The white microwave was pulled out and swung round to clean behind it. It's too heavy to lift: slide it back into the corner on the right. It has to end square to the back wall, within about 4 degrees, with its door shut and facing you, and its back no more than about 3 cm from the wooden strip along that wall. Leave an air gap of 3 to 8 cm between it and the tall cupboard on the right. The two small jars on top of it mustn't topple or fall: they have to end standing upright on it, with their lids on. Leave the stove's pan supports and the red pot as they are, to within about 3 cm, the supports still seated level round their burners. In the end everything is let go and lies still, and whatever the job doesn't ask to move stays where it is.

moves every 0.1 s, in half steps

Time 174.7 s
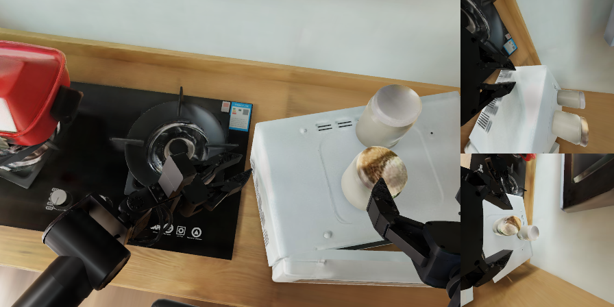C569 R564629291505560580600501493103e603626184 L508691318576541550555500417032e407652218

L513498513500500500468
L515496513500500498482
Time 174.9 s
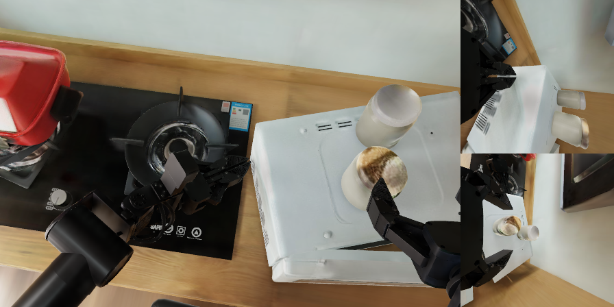C569 R564629291505560580600501493103e603626184 L509691319576541550555500416004e408652219

L513496513
L511496511
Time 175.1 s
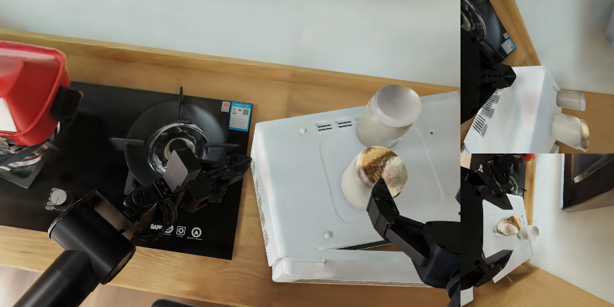C569 R564629291505560580600501493103e603626184 L510691321576541550555500417000e409652220

L513494507
L512492503
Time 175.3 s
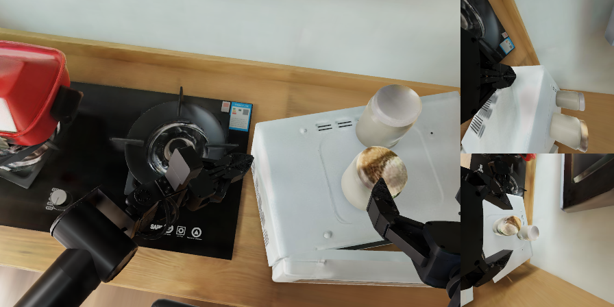C569 R564629291505560580600501493103e603626184 L511690321576541550555500416000e410653221

L510490503502500498500
L512486503
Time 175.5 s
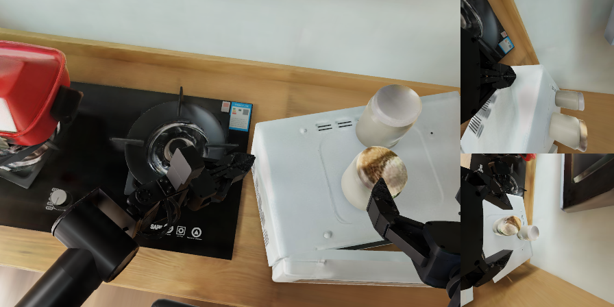C569 R564629291505560580600501493103e603626184 L512690321577540550555499416000e410653221

L512488503502502496500
L515486505e497500512
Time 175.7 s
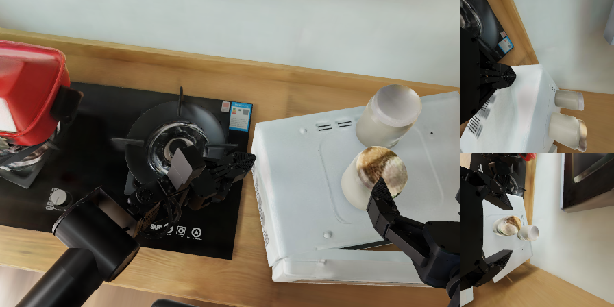C569 R564629291505560580600501493103e603626184 L512690321577540550555499417000e410653221

L519482504e500500516
L525480506504504496500
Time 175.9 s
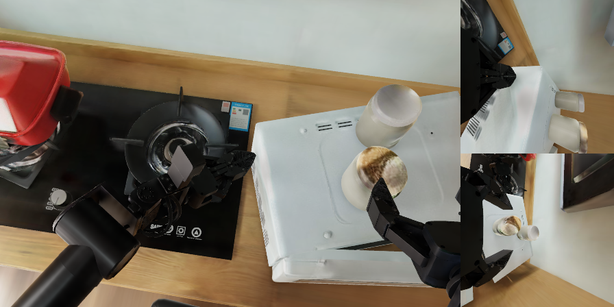C569 R564629291505560580600501493103e603626184 L512690323576541551555500417000e410653223

L531478505503504494500
L537478504503504494500
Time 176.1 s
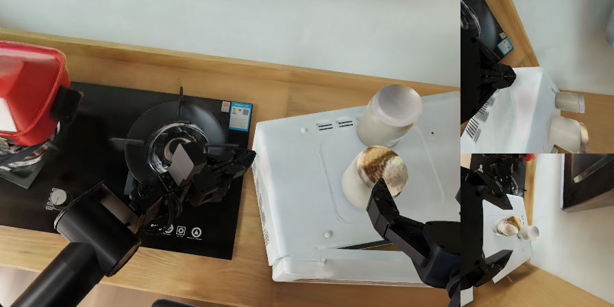C569 R564629291505560580600501493103e603626184 L512690324576540551556500417000e411653224

L539478506501504494500
L543478506501504492500
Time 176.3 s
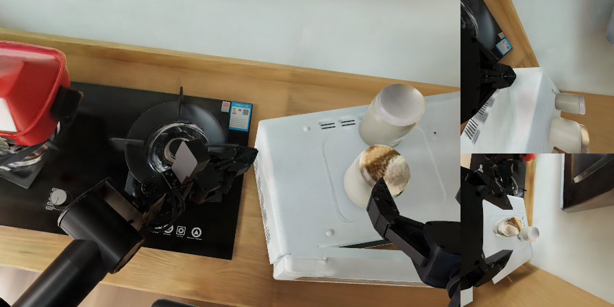C569 R564629291505560580600501493103e603626184 L513690325576540551556500417000e411653225

L543476504501504492500
L545476504501506494500e513502525
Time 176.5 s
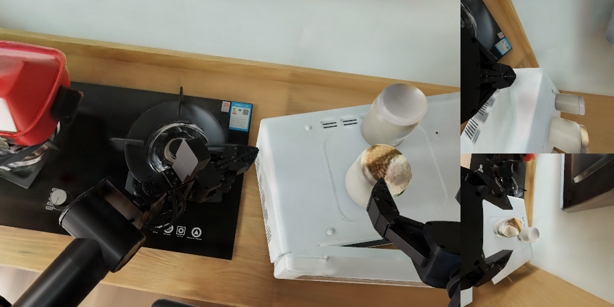C569 R564629291505560580600501493103e603626184 L514690325576540551556500417000e412653225

L500500500500500500500
L500500500
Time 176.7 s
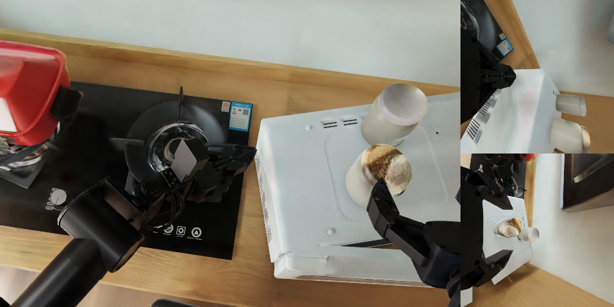C569 R564629291505560580600501493103e603626184 L513691326576541551556500417000e412653225

L502500498
L496500498
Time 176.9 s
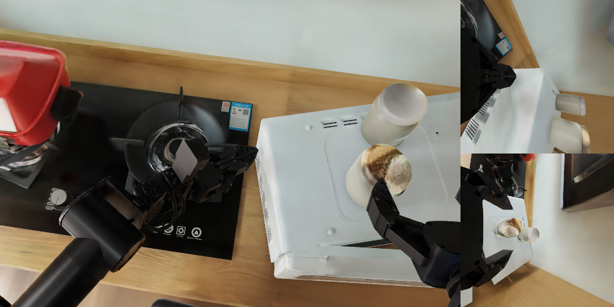C569 R564629291505560580600501493103e603626184 L513691326576540551556500417000e412653225

L496500498
hold
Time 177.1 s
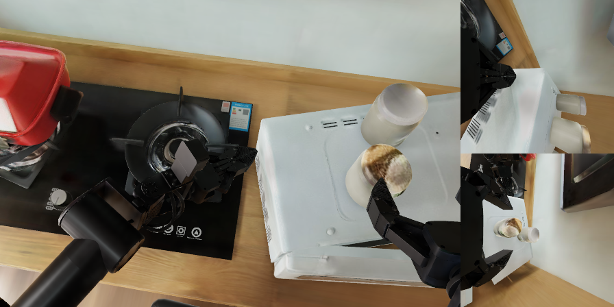C569 R564629291505560580600501493103e603626184 L513691325576541551556500417000e411653225

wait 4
L500498496
L500498496
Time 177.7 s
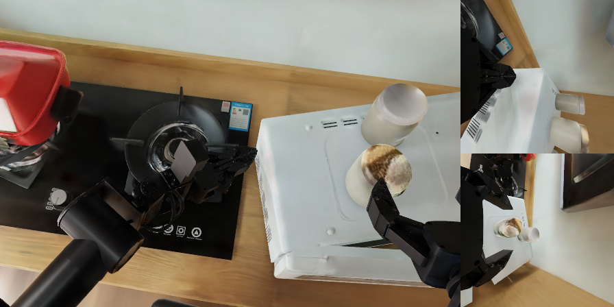C569 R564629291505560580600501493103e603626184 L513690325576540551556500417000e411653225

L502500496
L506500497
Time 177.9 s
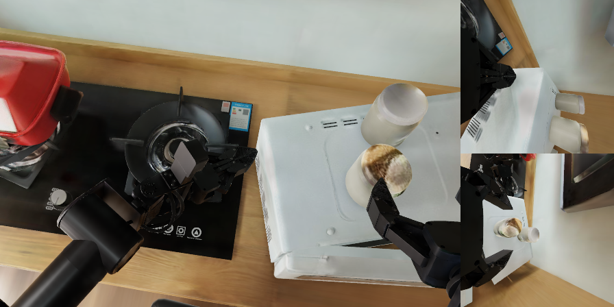C569 R564629291505560580600501493103e603626184 L513690325576540551556500417000e411653224

L510496497498502500500
L514492497
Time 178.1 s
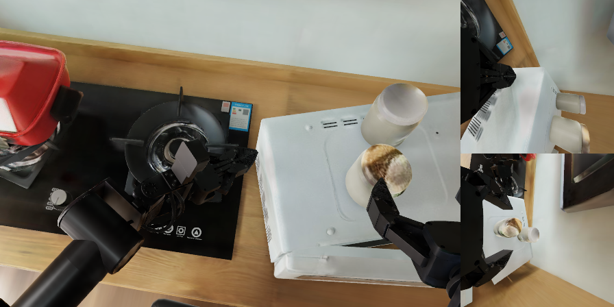C569 R564629291505560580600501493103e603626184 L513690324576541550555500417000e411653225

L516486498502502496500
L518488498
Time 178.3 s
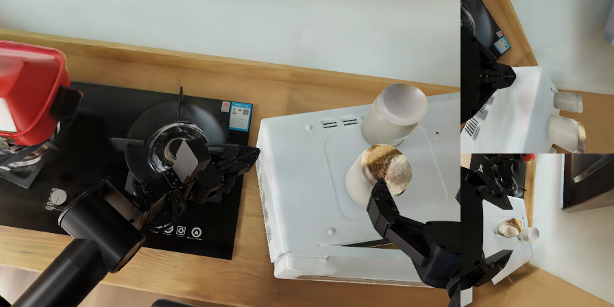C569 R564629291505560580600501493103e603626184 L514689325577540550555500416000e412653225

L518492496500502496500
L524490496e501500514
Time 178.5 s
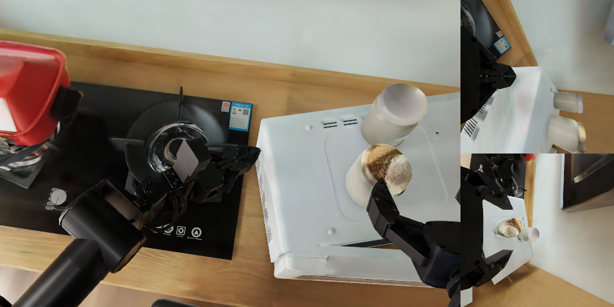C569 R564629291505560580600501493103e603626184 L514689325576540551555500417000e412653225

L528488497500504496500e504500518
L532482495501506494500
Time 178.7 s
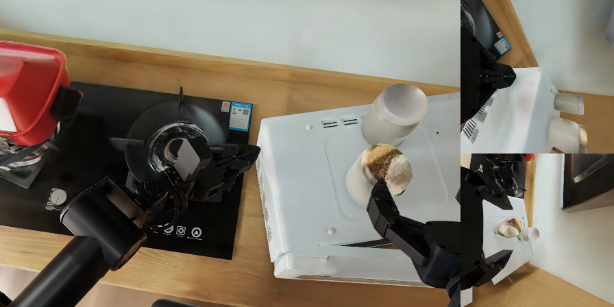C569 R564629291505560580600501493103e603626184 L515689326576540551556500417000e411653227

L535480492499506494500
L537480492499504494500
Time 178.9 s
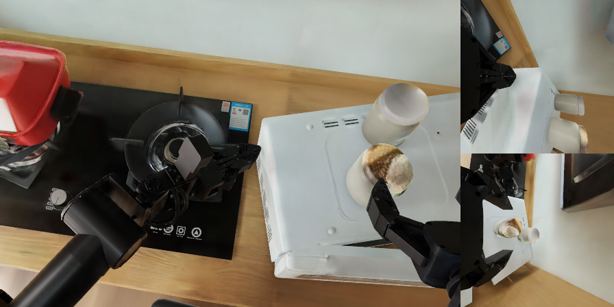C569 R564629291505560580600501493103e603626184 L515689326576541551556500417000e412653227

L537480492501504492500
L539480492501506492500
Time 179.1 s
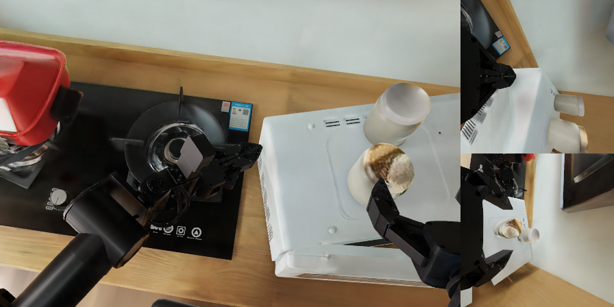C569 R564629291505560580600501493103e603626184 L516689327576540551556500417000e413654228

L541480492499506494500e508502517
L541480492499506494500
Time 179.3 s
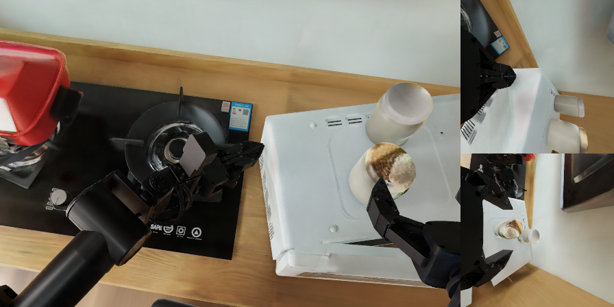C569 R564629291505560580600501493103e603626184 L517689328576540551556500417000e413654229

L541478490501506494500
L541478490501506492500
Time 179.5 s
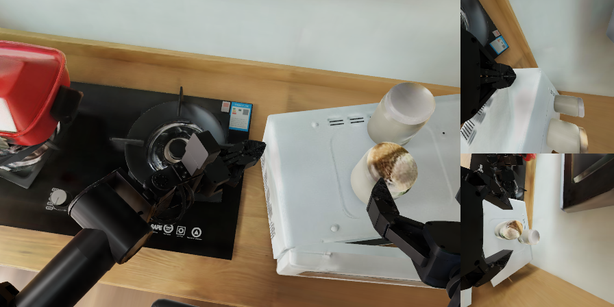C569 R564629291505560580600501493103e603626184 L517689328576540551556501417000e413654230

L541480488499506492500
L551480489499508492500e516502517
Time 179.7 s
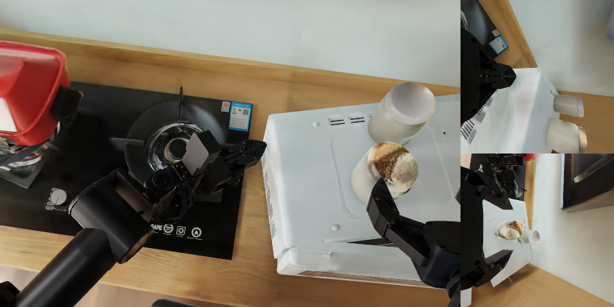C569 R564629291505560580600501493103e603626184 L518689328576540551556500417000e413654231

L550484495499506492500e516502522
L547482491499506492500
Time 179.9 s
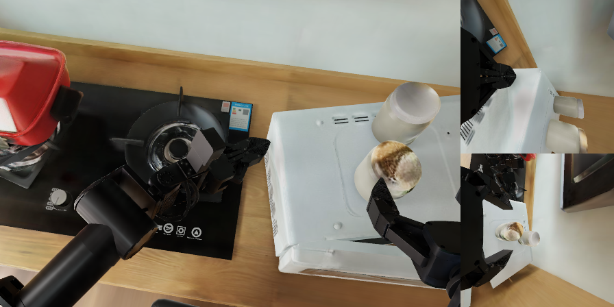C569 R564629291505560580600501493103e603626184 L520689330576540551556500417000e414654232

L541482488499506494500
L539480486499506494500
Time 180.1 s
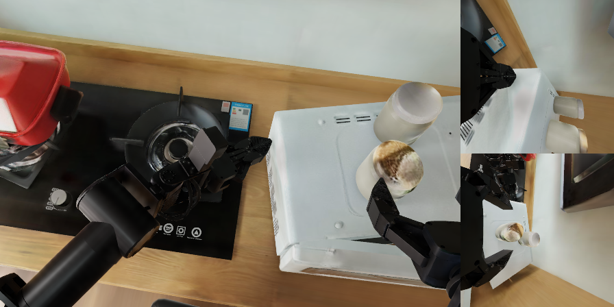C569 R564629291505560580600501493103e603626184 L521689330576540551556500417000e415654233

L537480484499506494500
L537482484499506492500
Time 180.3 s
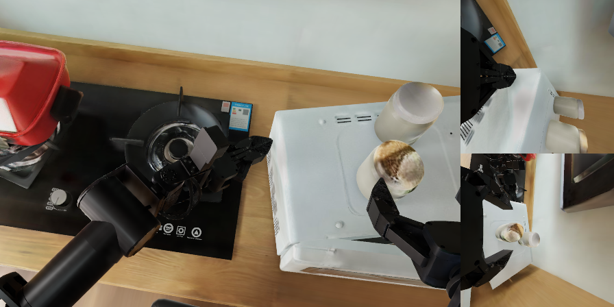C569 R564629291505560580600501493103e603626184 L521689330576540551556500417000e415654234

L537482484499506492500
L539484484499506494500
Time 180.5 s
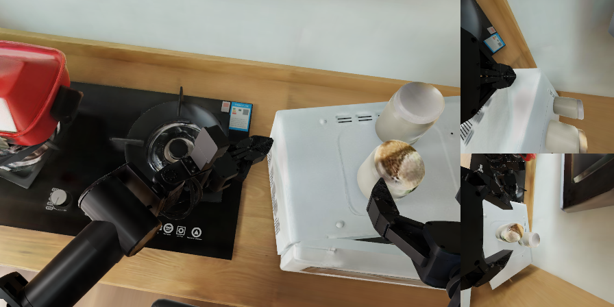C569 R564629291505560580600501493103e603626184 L521689330576540551556500417000e415654234

L500500500500500500500
L500500500
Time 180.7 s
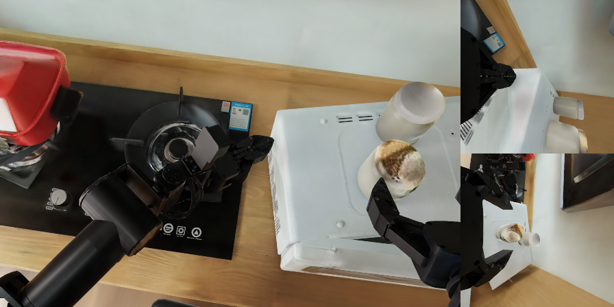C569 R564629291505560580600501493103e603626184 L522689331576540551556500417000e416654234

L502498498
hold
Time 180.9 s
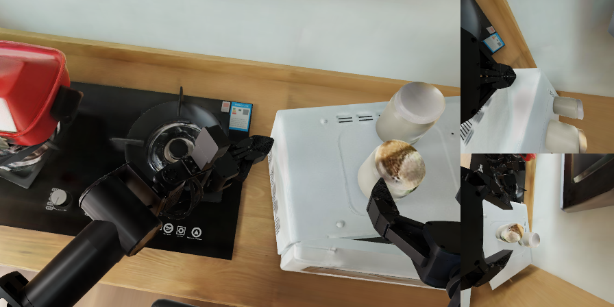C569 R564629291505560580600501493103e603626184 L522689330576540551556500417000e415654234

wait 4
L501502492e497500494
L501510474502504498500e494500479
